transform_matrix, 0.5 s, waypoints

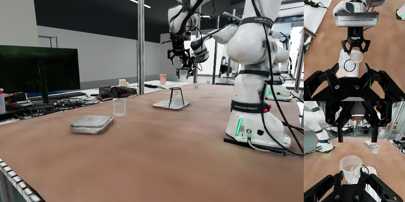R 470 167 204, -21 86 -48, 97 24 1, 53. L 478 204 290, 8 -40 -91, -98 -22 1, 88. Camera -121 1322 310, 58 -78 -21, -80 -60 0
right matrix: -0.128 0.970 -0.207 0.470 0.458 0.243 0.855 0.167 0.880 0.014 -0.475 0.204; gripper: 0.053
left matrix: 0.202 -0.976 0.079 0.478 -0.892 -0.217 -0.398 0.204 0.405 0.010 -0.914 0.290; gripper: 0.088

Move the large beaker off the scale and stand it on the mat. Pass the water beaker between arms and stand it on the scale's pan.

right matrix: -0.088 0.980 -0.179 0.477 0.462 0.199 0.864 0.179 0.883 -0.007 -0.470 0.206; gripper: 0.014
left matrix: 0.180 -0.980 0.087 0.475 -0.886 -0.200 -0.418 0.175 0.427 -0.002 -0.904 0.245
